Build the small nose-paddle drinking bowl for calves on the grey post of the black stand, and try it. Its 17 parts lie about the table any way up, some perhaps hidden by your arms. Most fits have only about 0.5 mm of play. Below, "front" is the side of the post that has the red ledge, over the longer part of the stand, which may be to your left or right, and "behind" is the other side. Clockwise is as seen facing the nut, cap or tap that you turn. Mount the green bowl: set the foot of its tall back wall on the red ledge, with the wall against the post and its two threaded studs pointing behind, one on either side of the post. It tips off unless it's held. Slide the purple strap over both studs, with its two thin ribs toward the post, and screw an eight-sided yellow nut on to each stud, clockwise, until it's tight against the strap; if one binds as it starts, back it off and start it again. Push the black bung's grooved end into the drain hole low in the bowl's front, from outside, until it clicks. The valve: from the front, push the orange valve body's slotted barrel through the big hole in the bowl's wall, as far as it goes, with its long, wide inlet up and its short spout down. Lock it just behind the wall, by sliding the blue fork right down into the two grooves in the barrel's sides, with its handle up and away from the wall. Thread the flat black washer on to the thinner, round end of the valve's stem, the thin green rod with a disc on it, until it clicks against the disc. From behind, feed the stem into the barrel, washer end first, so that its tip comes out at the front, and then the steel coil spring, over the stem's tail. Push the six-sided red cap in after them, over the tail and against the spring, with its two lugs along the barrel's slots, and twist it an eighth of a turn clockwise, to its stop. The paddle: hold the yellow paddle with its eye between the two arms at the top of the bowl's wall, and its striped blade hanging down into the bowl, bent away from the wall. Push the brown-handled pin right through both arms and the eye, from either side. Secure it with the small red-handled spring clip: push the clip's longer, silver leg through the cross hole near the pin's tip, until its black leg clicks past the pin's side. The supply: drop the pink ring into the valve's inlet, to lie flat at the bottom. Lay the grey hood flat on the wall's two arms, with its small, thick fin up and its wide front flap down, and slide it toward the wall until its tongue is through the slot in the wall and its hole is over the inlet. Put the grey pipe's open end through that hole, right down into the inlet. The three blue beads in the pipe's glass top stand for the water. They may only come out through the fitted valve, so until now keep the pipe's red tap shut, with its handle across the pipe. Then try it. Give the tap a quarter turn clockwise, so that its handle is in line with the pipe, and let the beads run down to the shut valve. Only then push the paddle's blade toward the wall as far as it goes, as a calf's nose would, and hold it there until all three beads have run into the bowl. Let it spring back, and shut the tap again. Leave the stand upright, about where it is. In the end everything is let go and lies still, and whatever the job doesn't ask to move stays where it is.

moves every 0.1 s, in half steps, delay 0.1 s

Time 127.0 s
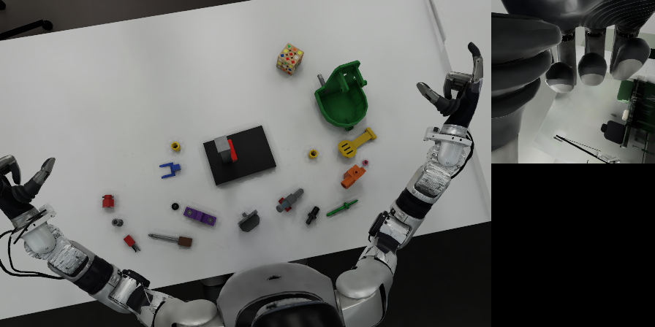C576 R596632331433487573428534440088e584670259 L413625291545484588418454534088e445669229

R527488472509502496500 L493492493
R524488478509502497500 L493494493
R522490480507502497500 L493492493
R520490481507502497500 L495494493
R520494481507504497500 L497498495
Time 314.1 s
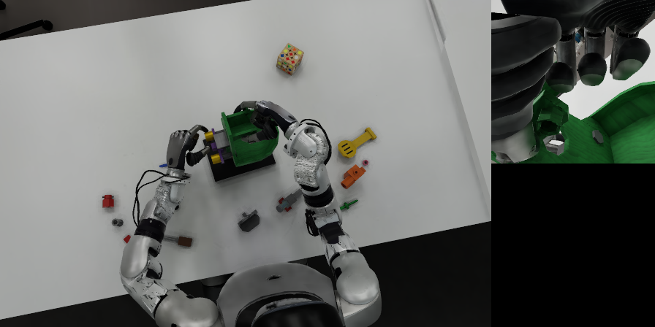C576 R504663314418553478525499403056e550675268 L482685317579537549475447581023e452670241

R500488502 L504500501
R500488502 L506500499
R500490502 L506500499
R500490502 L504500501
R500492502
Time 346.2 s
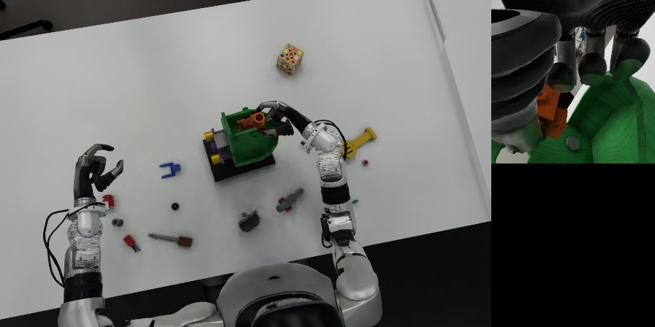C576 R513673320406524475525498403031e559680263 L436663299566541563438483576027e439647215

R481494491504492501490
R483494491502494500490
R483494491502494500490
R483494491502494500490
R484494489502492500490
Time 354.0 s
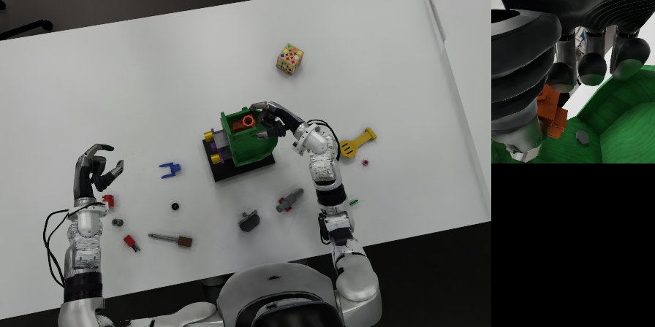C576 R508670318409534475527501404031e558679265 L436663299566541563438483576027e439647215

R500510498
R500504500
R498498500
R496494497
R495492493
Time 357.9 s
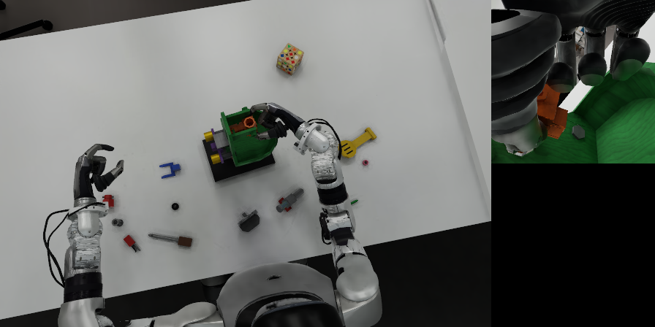C576 R509671317410534471530499405031e558679265 L436663299566541563438483576028e439647215

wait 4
R500502498
R498504498500502498490
R496504497
R494502497
R493504495
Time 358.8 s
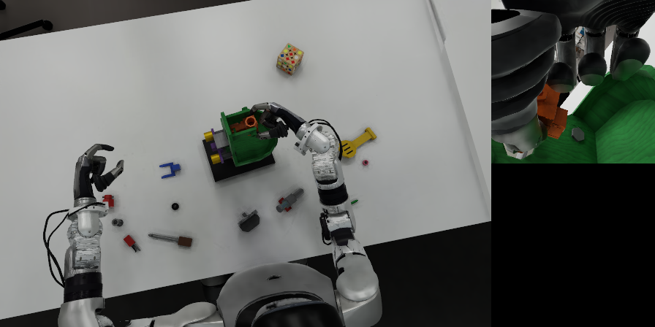C576 R509671318410533473528499404031e558679264 L436663299566541563438483576028e439647215

R491504494
R491502496
R492500497
R494500497
R494496497
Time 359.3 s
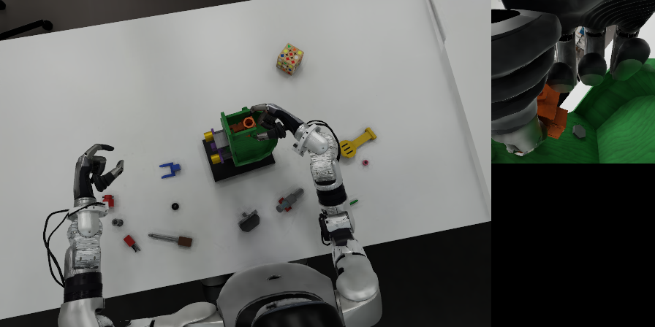C576 R508671317410533473528498404031e558680264 L436663299566541563438483576028e439647215

R494494497
R495494495
R493494495
R491494494
R491496494
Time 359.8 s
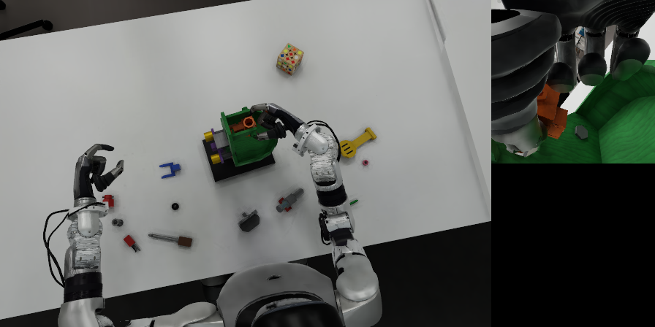C576 R508670317410533473528498404031e558680264 L436663299566541563438483576028e439647215

R489498494
R487498494
R485498493
R487500496
R489502496
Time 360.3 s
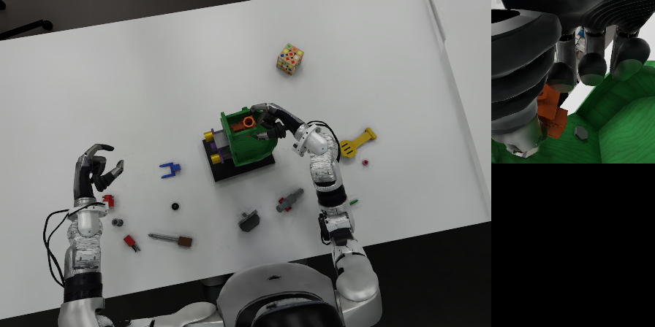C576 R508670317409534474527498404031e558680264 L436663299566541563438483576028e439647215

R489502496
R489502496
R489502494
R489502494
R489500494
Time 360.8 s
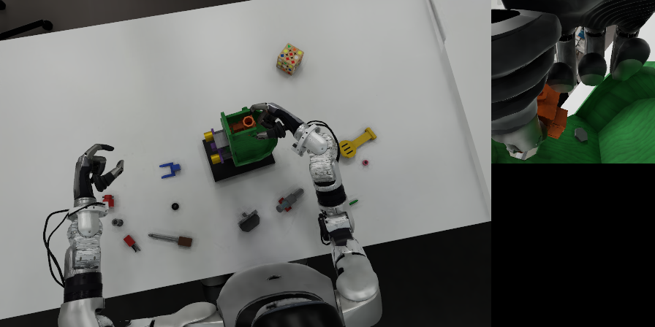C576 R508670317409534475526499403031e558680264 L436663299566541563438483576028e439647215

R489500492
R491500492
R491500494
R491500494
R493500495
R493500495
R493500495
R493498495
R493498495
R493500495
R493500495
R495500495
R497502495
R499504496
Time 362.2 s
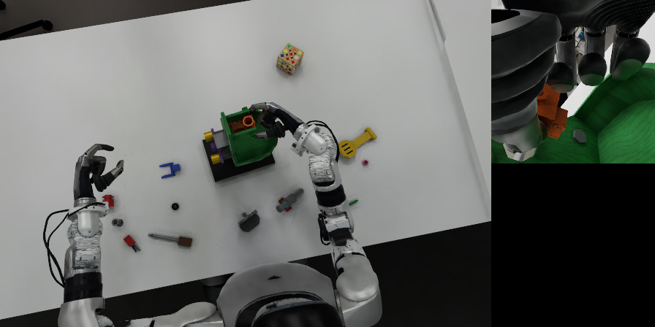C576 R508670318409535476526499403031e557680264 L436663299566541563438483576028e439647215

R501506496
R500506498
R500504500
R500500498
R498494498
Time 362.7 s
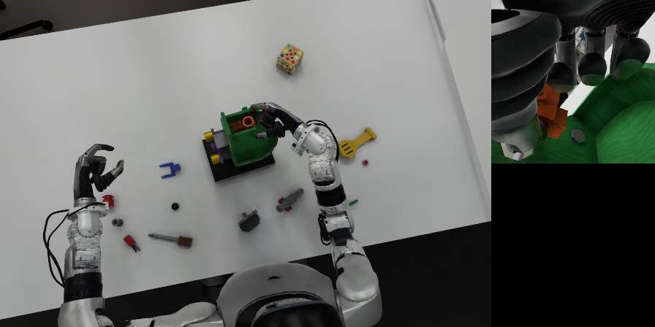C576 R508671318410535475527500404031e558680264 L436663299566541563438483576028e439647215

R499492496
R499490494
R499492492
R499496492
R497498493
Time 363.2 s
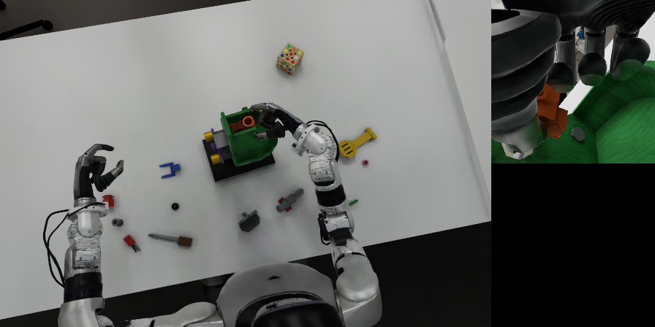C576 R508671317410535475526498403031e558680264 L436663299566541563438483576028e439647215

R497498495
R494498497
R491496496
R492496497
R492498497
R491496496
R492496497
R493496495
R491496494
R492496497
R492496497
R493496495
R493496495
R493496495
R493496495
R493496495
R496496497
R500496498
R504496501
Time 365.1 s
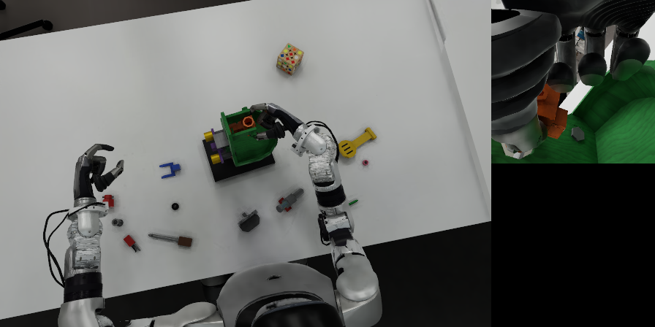C576 R508671318410535475526499403031e558680264 L436663299566541563438483576028e439647215

R508496501
R510498502
R512498502
R510496502
R511496506
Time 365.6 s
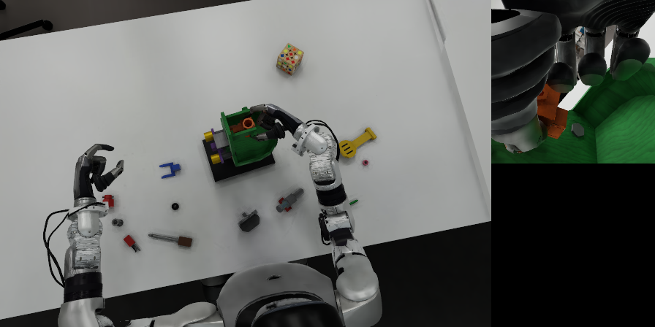C576 R508672317411535472530499404031e558680264 L436663299566541563438483576028e439647215

R509496506
R509496506
R509496506
R509496506
R507496505
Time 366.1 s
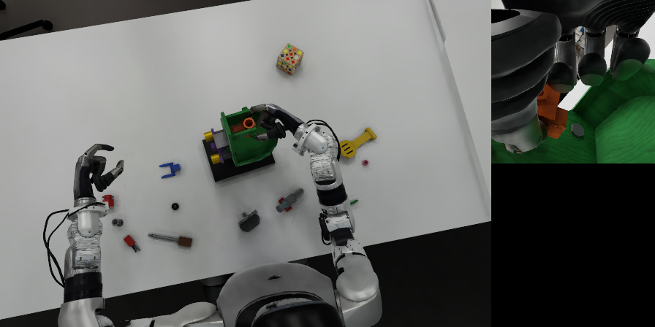C576 R508671317411535472530499404031e558679264 L436663299566541563438483576028e439647215

R506498503
R504498503
hold
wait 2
R500502502500496502490
R498504502497490506490
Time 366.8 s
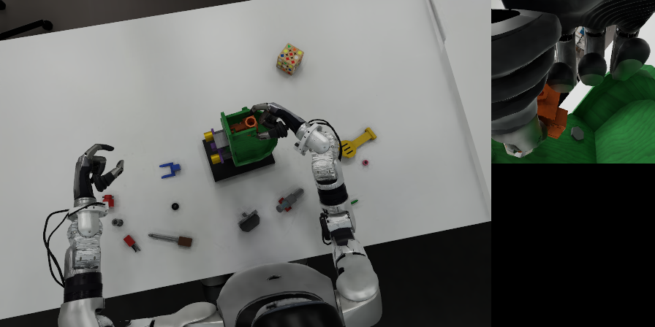C576 R509671317410534473529499404031e558679265 L436663299566541563438483576028e439647215

R498506502497486508490
R498508502496484509490
R498504502499488506490
R498502500499494504490
hold
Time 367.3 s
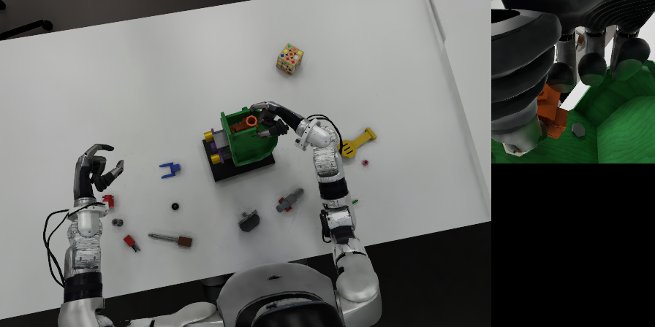C576 R509672318411529465536498407031e558678266 L436663299566541563438483576028e439647215

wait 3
R496500497
R496502497
R494502497
R494502497
R492500497
R494502497
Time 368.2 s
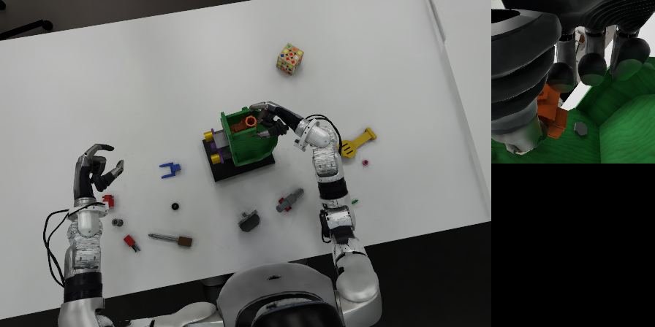C576 R508672318411529464537499407031e558678266 L436663299566541563438483576028e439647215

R494504499
R494504501
R493504503
R493504503
R491502503
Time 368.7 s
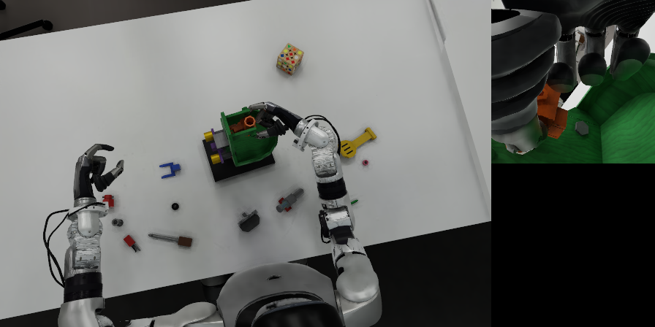C576 R508672318411528464537499407031e558678266 L436663299566541563438483576028e439647215

R492500501
R492500499
R490500498
R488500498
R489500496
R490498498
R490498498
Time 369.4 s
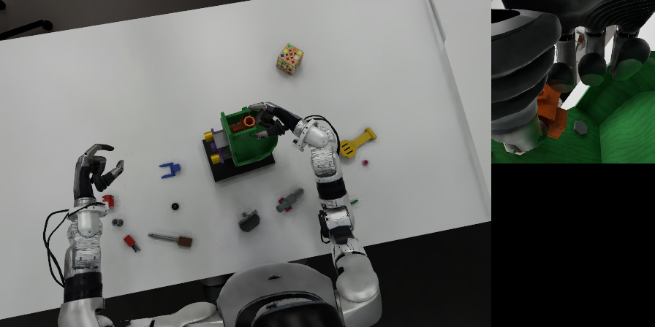C576 R507672318411528464537498407031e557678266 L436663299566541563438483576028e439647215

R492498499
R492498499
R490498498
R492498499
R492498499
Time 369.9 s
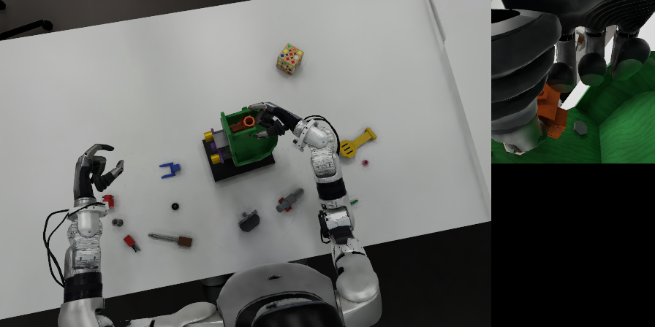C576 R507672318411528465536498407031e557678266 L436663299566541563438483576028e439647215

R492498499
R492498499
R492498499
R492498499
R492498499
R492498499
R496498501
R498500502
R500500502
R500502502
R496504501
R494504499
R494504499
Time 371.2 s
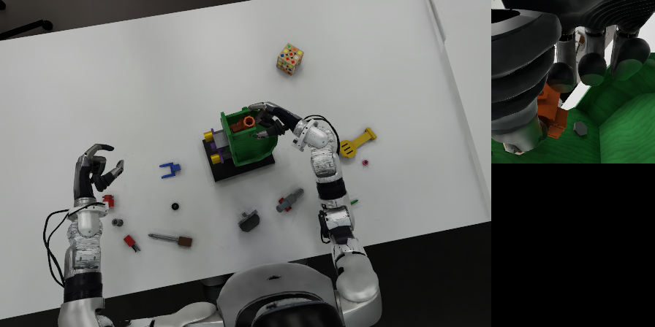C576 R507672318411529465537499407031e557678266 L436663299566541563438483576028e439647215

R494502499
R494502499
R494502499
R496502501
R496502501
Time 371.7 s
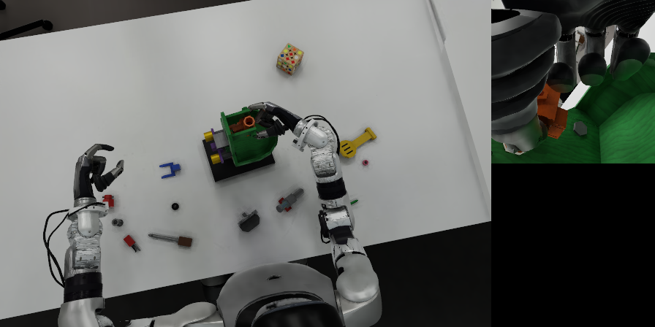C576 R507672318411529465537499407031e557678266 L436663299566541563438483576028e439647215

R496502501
R496502501
R496502501
R496502499
R496502501
R494502501
R496502501
R496502501
R496502499
R498502500
R502500498500504500490
R504500499
R507500497
R507498497500502498490
R509498497
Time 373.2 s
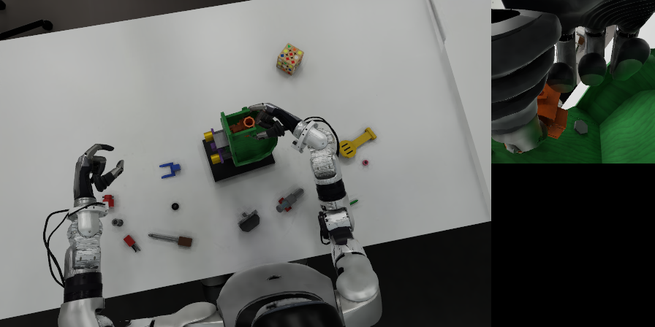C576 R507672317410528466536499407031e557679265 L436663299566541563438483576028e439647215

R506498499
R504500501
R504502501
R504502501
R504502501
R504500501
hold
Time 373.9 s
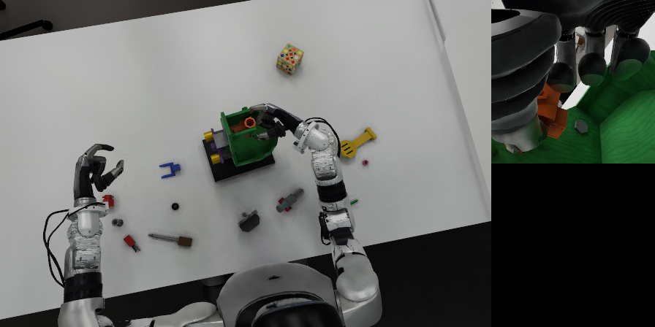C576 R508672317410528466535499406031e558679265 L436663299566541563438483576028e439647215

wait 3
R502502502501500496490
R502502502501498492490
R498502502501498492490
R494502499
R494502499
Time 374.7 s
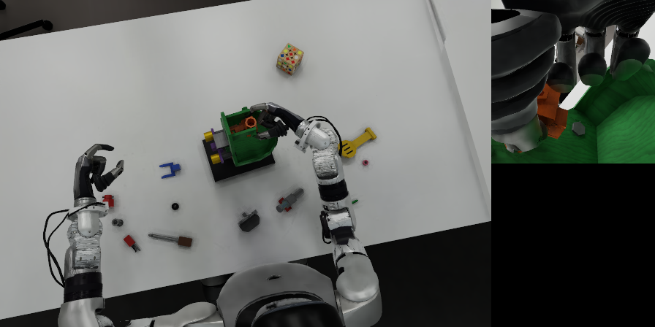C576 R509672317411532466535499407031e558678265 L436663299566541563438483576028e439647215

R494500499
R492498501
R492496501
R491496503
R493498503
R494500501
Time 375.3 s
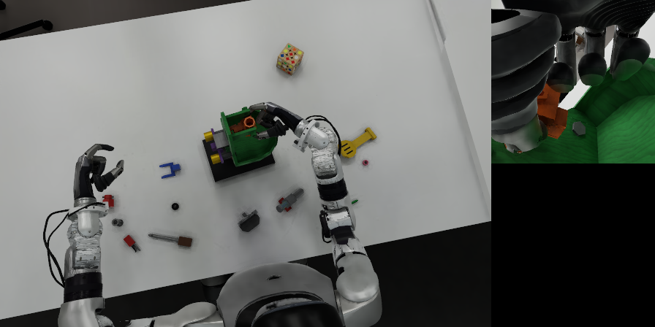C576 R508672318412532466536499407031e558678266 L436663299566541563438483576028e439647215

R492500499
R492498499
R491498496
R492500497
R492500497
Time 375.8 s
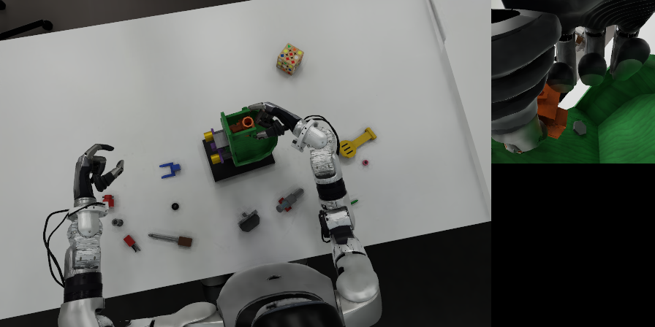C576 R507672317412532466536498407031e558678266 L436663299566541563438483576028e439647215

R492500497
R492500497
R496500497
hold
hold
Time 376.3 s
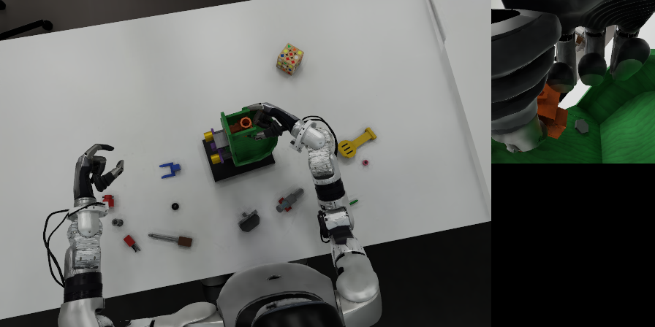C576 R506672317412533466536498407031e557678266 L436663299566541563438483576028e439647215

hold
R497502495499506504490
R495502493499510506490
R495502493499512506490
R497502493497512506490
R493502495497508504490
R489500494
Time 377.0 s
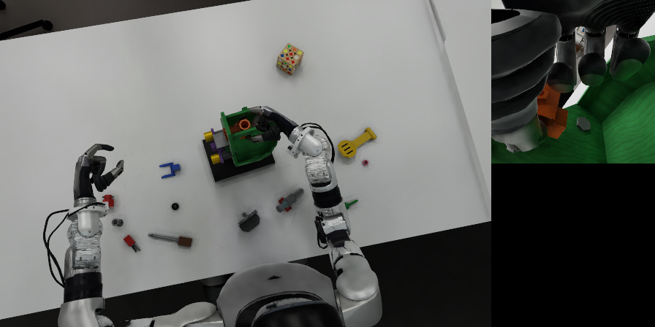C576 R505672316408529472529499404031e556681263 L436663299566541563438483576028e439647215

R487500496
R485500495
R489500496
R489500496
R489500496
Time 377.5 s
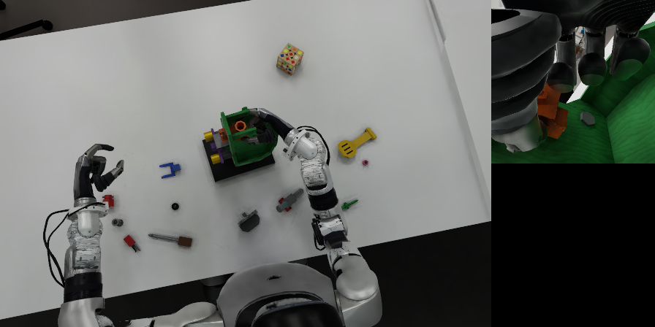C576 R503672315408528473528498404031e554682262 L436663299566541563438483576028e439647215

R489500496
R491500496
R492500497
R492500497
R492500497
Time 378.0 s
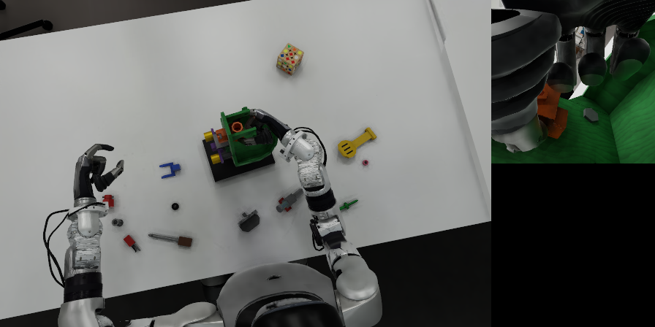C576 R501672314408528473528498404031e553682262 L436663299566541563438483576028e439647215

R491500496
R492500497
R496500497
hold
R496500497
